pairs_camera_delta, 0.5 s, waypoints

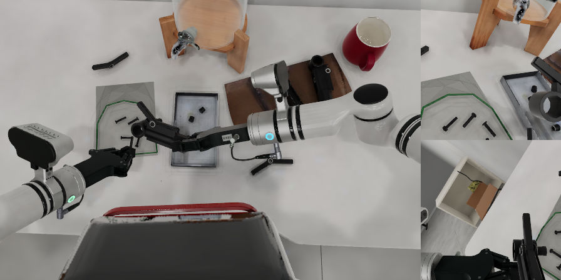R -52 6 692, -90 16 40, 35 -26 90, 30. L -163 25 736, 49 -30 82, 86 31 -40, 7. Camera 796, 0 -29 -96

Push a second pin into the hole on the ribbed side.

R: position x=+0 y=+0 z=+0 grip=-30 | L: position x=+8 y=+6 z=-11 rotation rx=+2.4 ry=+1.5 rz=+1.7 grip=-7
